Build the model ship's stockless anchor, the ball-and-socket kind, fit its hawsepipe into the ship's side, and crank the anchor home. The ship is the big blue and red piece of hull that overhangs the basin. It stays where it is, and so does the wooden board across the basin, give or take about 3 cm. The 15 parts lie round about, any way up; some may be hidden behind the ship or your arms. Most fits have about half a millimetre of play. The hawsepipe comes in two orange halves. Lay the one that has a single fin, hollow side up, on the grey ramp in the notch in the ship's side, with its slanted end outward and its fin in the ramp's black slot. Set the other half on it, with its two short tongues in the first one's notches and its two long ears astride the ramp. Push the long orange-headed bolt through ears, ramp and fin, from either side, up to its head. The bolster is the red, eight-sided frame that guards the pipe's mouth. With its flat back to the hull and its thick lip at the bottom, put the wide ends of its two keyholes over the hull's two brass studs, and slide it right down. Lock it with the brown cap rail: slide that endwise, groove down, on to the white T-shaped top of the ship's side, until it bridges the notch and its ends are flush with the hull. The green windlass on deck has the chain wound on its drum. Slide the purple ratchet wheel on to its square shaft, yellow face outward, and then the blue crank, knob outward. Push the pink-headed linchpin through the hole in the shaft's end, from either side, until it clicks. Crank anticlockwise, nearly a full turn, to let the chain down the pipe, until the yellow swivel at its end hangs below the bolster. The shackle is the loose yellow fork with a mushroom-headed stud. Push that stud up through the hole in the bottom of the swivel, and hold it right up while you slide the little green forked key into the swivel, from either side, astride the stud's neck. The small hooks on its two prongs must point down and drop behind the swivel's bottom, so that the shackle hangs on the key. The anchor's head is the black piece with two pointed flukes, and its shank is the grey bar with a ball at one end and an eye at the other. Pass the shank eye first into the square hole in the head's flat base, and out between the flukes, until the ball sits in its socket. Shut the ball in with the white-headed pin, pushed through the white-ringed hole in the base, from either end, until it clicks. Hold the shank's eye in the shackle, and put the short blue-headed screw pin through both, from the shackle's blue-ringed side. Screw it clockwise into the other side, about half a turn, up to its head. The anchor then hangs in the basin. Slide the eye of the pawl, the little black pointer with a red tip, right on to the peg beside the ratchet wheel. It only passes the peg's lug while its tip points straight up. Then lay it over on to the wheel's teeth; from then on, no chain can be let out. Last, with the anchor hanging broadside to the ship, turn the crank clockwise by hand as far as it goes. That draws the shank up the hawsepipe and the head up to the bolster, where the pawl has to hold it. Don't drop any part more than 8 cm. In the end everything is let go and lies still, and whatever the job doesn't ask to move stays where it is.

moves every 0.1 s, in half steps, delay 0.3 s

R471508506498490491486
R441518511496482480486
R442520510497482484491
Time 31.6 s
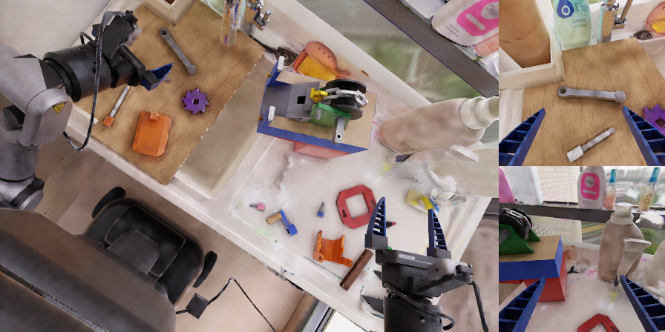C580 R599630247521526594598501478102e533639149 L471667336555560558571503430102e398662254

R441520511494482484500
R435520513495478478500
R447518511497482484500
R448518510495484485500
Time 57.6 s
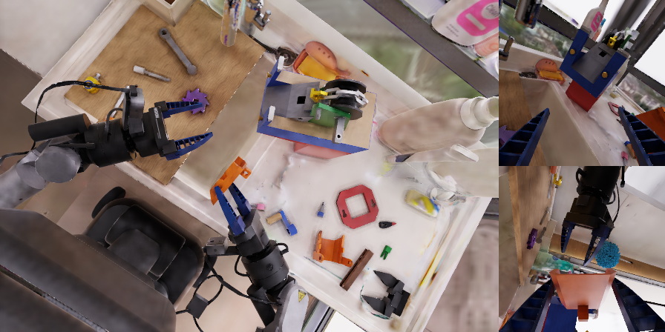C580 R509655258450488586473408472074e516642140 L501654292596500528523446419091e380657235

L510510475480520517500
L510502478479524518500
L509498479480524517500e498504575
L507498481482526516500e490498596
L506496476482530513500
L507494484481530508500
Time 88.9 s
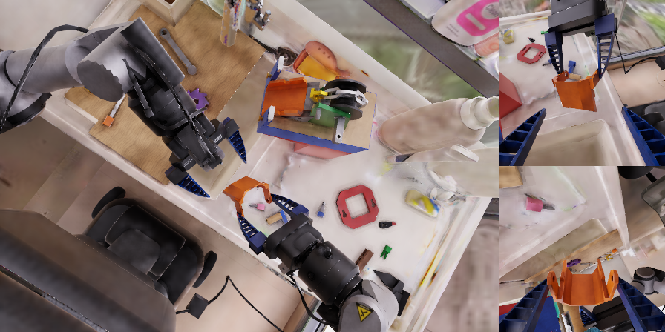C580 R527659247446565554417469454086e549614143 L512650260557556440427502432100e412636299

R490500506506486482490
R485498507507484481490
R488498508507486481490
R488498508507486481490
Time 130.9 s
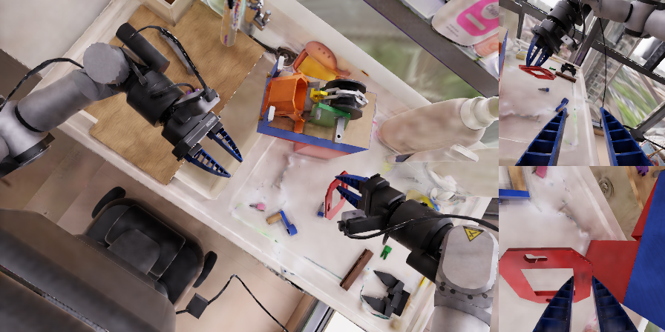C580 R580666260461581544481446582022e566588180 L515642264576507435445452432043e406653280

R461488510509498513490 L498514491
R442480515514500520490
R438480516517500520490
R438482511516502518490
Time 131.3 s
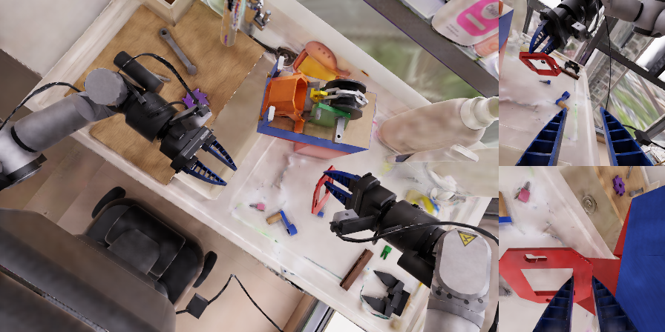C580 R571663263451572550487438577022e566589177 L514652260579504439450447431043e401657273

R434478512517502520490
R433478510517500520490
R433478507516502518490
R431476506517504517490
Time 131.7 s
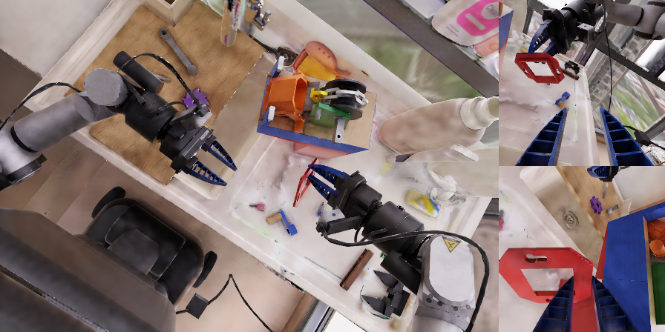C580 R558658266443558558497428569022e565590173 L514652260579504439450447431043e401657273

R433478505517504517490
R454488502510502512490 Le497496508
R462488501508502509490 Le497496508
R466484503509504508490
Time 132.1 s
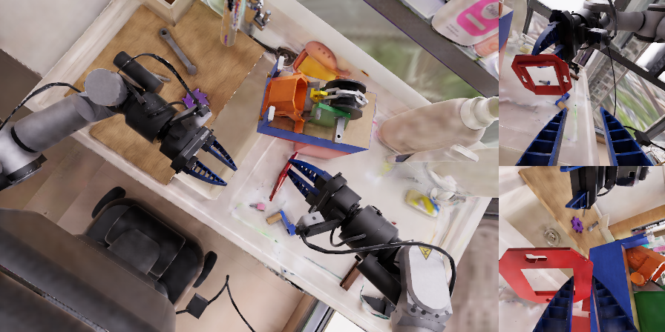C580 R545653269438542566508420559022e564590167 L514652260579504439450447431043e401657273

R463488500506502508490
R472490501505502506490
R477490501507500505490
R483492501504500505490
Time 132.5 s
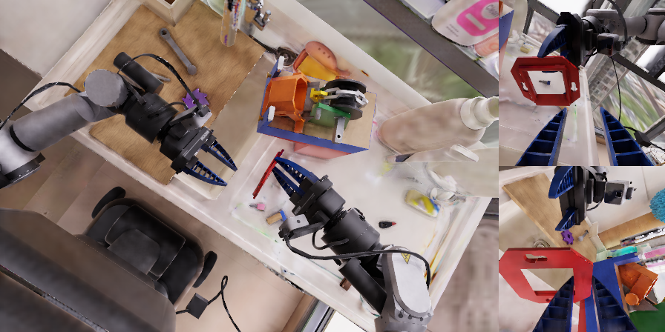C580 R537650269437533570515417553022e563591164 L514652260579504439450447431043e401656273

R486494502504502505490
R486494502
R487496500503500503490
R488494502
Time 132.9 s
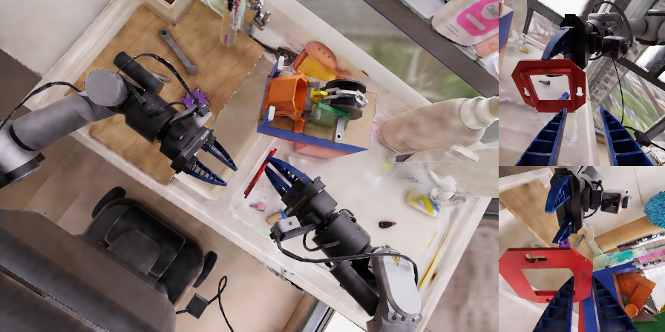C580 R533649269436529571518416551022e563591163 L514652260579504439450447431043e401656273

R488494502503500503490
R491494502
R496498501
hold
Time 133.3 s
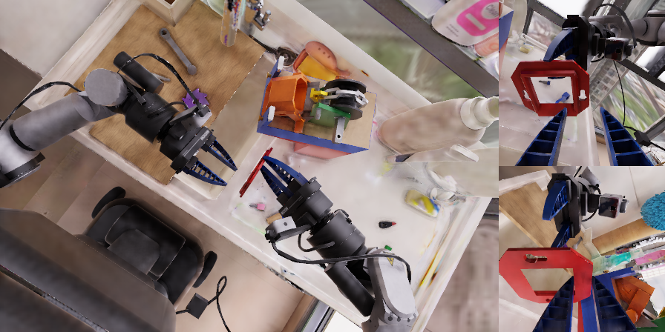C580 R530648270436527572520415549022e563592162 L514652260579504439450447431043e401656273

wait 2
L511502491
L521502485499502498500
L523502483
L518502487
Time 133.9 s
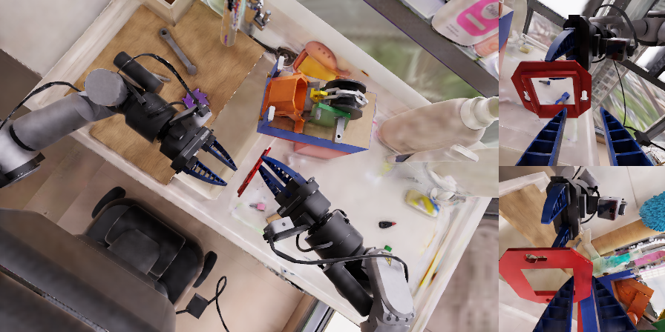C580 R529647270436526573521415548022e563592162 L514652260579504439450447431043e401656273

L515502490
L513500491
L512500492
L511500491
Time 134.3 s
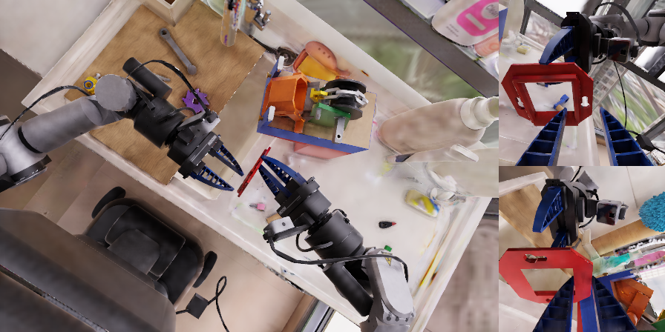C580 R529647270436526573521415548022e563592162 L518652257579503439449447432043e404657273

L511502491e502496509
L509500492e499494511
L505502496500500500460
L502502499500500500460
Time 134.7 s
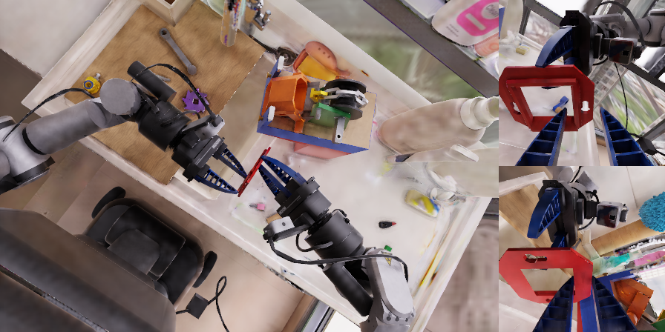C580 R529647270436526573521415548022e563592162 L520652256579503439449447432043e405657273

L500502500500500500472
L500502500500500500474
L500502500500500500475
L500502500500500500475
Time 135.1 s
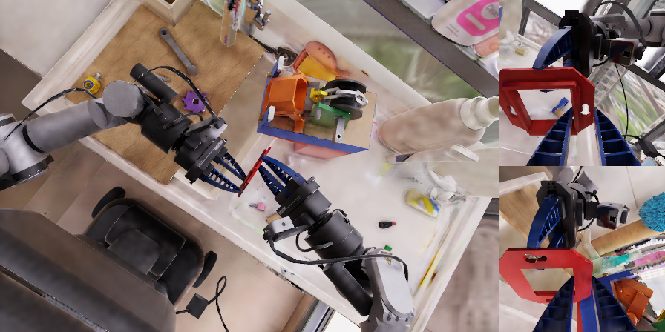C580 R529647270436526572521415548022e563592162 L521652255579503439449448432027e405656274

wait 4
R500500500500502500514
R500500500500502500514
R500498500502500499512
R502500499
hold
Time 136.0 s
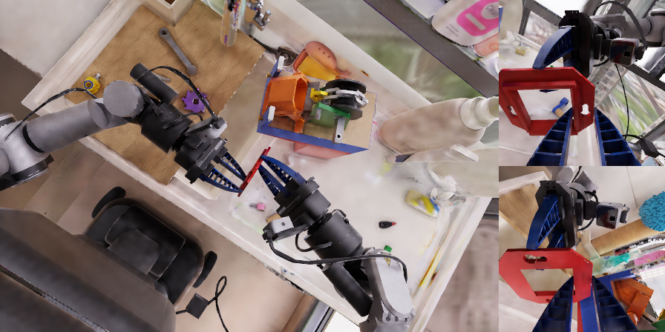C580 R529647270437525573521415548028e563592162 L521653255579503439449448432027e405656274

hold
hold
R512496487
R522492476
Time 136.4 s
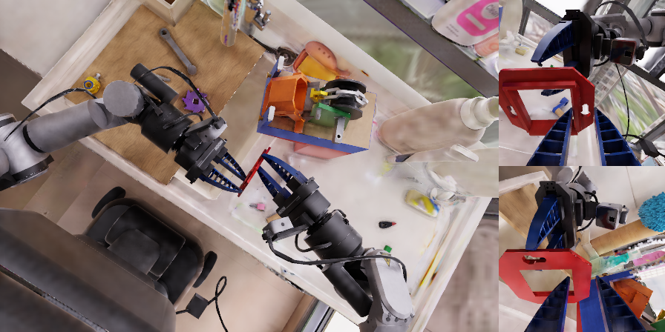C580 R529647270437525573521415548035e563592162 L521653255579503439449448432027e405656274

R526494475
R515498484
R514498488
R512496487
R514496488
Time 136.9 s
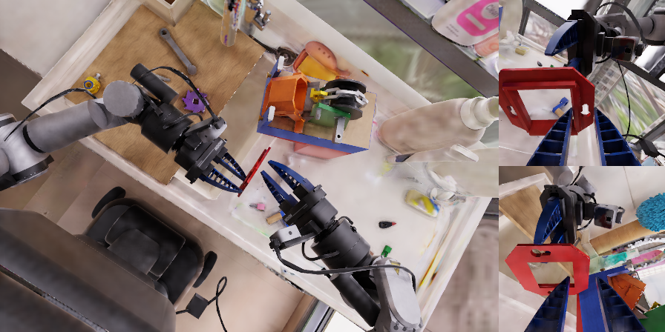C580 R532646266436525573521414548035e562589160 L521653255579503439449448432027e405656274

R511498488
R511498491
R512498490
R512498490
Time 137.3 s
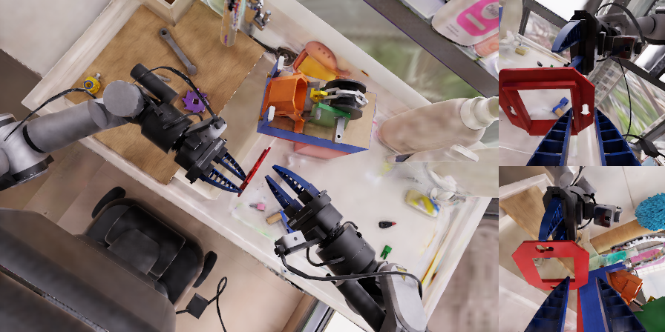C580 R534645264436525573521415548035e562588159 L521653255579503439449448432027e405656274

R508500494
hold
hold
hold
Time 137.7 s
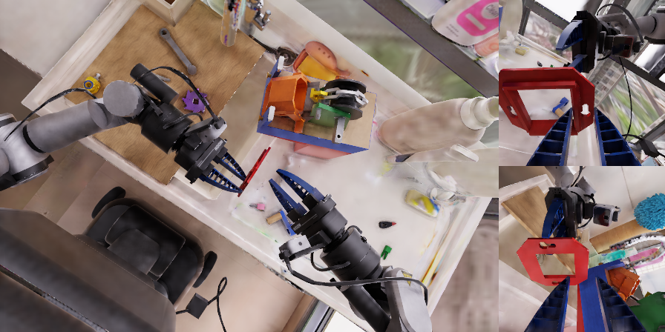C580 R536644262436525573521414548035e561587158 L521653255579503439449448432027e405656274

hold
R500500503501502502500e500504500
R493504514503506503500e500514500
R486508527504510507500e500528497
R480510538505516512500e498542494
R482514544506524513500e492552488
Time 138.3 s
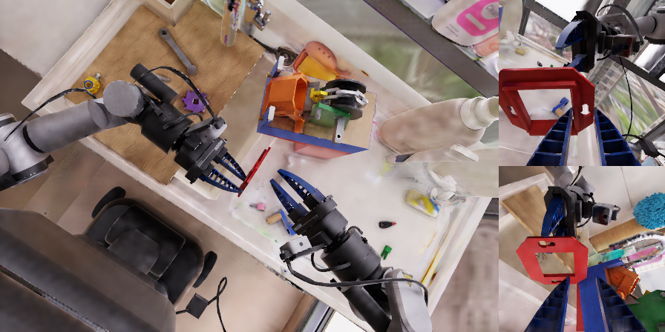C580 R537645262438525574522414547035e561588158 L521653255579503439449448432027e405656274

R488516542506530516500e486562478
R500520537503536519500e477568470
R513524528498542520500e468568459
R526528512493546519500e457566450
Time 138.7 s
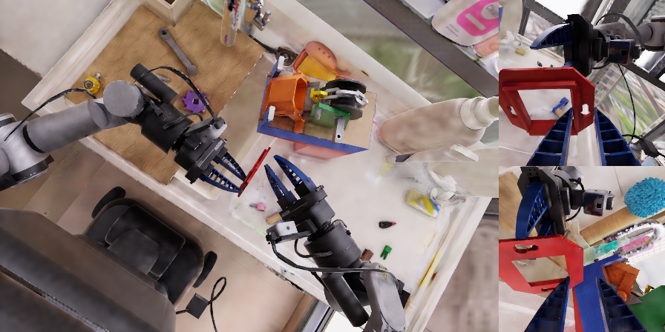C580 R535647271448518583534415539035e560596156 L521653255579503439449448432027e405656274

R539534490487548519500e445560439
R552542469483548517500e436550434
R559548449479548515500e429540432
R561552430475546514500e423528431
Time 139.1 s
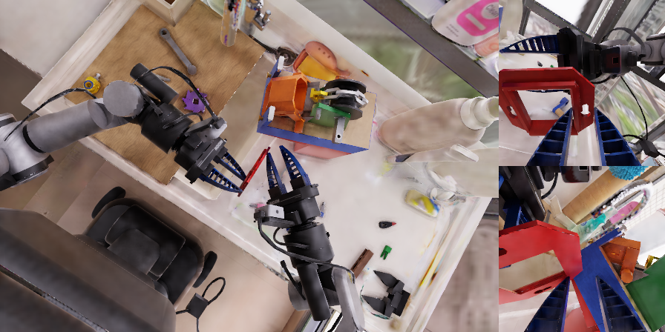C580 R540652275474516595554421528035e553609147 L521653255579503439449448432027e405656274

R556550415474542512500e421512436
R547548407472536511500e424504441
R537542408472530508500e429498450
R528534419478524505500e441492461
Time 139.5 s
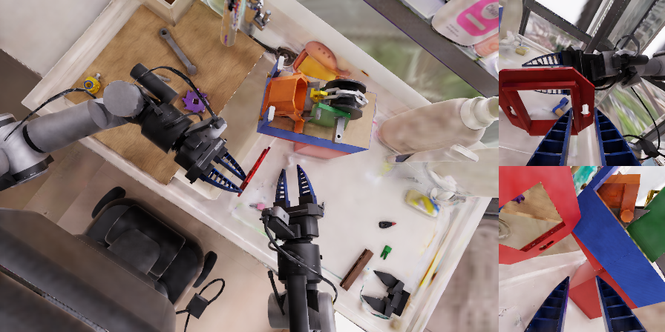C580 R552663264504531595570431519035e539616134 L521653255579503439449448432027e405656274

R519524436484518503500e455492472
R510514460488510502500e473494484
R503504485e488498492
hold
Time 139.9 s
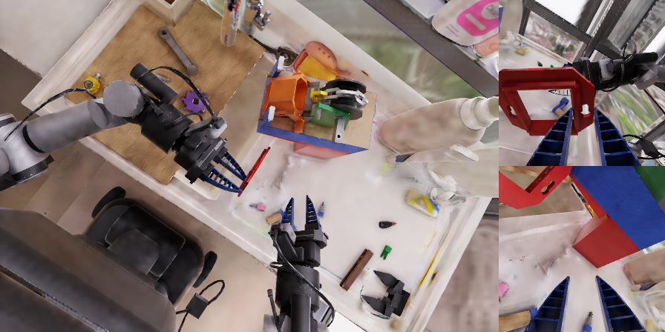C580 R559671247520547586576437517035e527616125 L521653255579503439449448432027e405656274

hold
hold
hold
R515502484497510508500 L470500499508492501490
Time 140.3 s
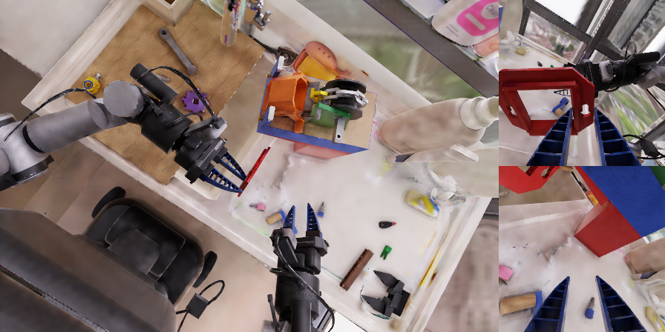C580 R560672244522550583577438516035e524615124 L521653255579503439449448432027e405656274

R531506468492522515500 L442498500516486500490
R529502473492518512500 L443502501514486501490
R530500474492520515500 L461504531516484500490
R538504465489526518500 L467502557521480500490
R529500478493516511500 L479502547514486501490
R526498481495516510500 L498500547514490498490
